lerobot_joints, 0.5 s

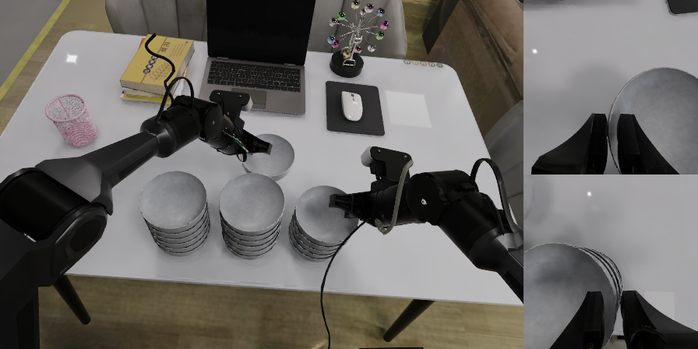R joints 12 76 -52 6 44 18, 283 -205 147, 35 15 -93, -4 -98 -18, 13. L joints -31 125 -99 -8 40 -11, 451 10 104, 41 -35 -84, -35 -91 21, 8. Camera -9 1 691, 56 -5 -83, 2 -100 7
{"right_j1.pos": 12.2, "right_j2.pos": 75.9, "right_j3.pos": -51.5, "right_j4.pos": 5.5, "right_j5.pos": 43.5, "right_j6.pos": 18.4, "right_grip.pos": 15, "left_j1.pos": -31.0, "left_j2.pos": 124.6, "left_j3.pos": -98.6, "left_j4.pos": -8.1, "left_j5.pos": 40.3, "left_j6.pos": -10.8, "left_grip.pos": 9}

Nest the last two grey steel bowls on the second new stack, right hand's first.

{"right_j1.pos": 5.5, "right_j2.pos": 59.9, "right_j3.pos": -46.2, "right_j4.pos": 4.0, "right_j5.pos": 40.6, "right_j6.pos": 11.8, "right_grip.pos": 38, "left_j1.pos": -37.3, "left_j2.pos": 119.4, "left_j3.pos": -109.0, "left_j4.pos": -8.8, "left_j5.pos": 52.9, "left_j6.pos": -11.7, "left_grip.pos": 0}
